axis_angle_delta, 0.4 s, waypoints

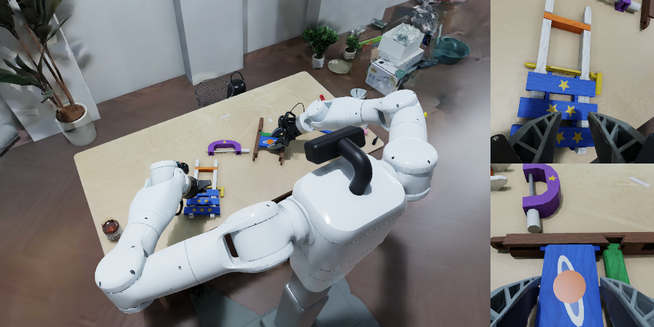R 543 -157 33, 42 58 -70, 81 -59 0, 54. L 390 220 102, 28 -41 -87, -34 -89 31, 24. Camera -277 364 1099, 56 -27 -78, -43 -90 0

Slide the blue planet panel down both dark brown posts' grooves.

right position: 0.6 -0.4 0.0; rotation: -0.09 -0.05 -0.99 1.2; gripper: 4.3
left position: 0.0 0.0 0.0; rotation: -0.88 0.45 0.16 0.1; gripper: 2.4
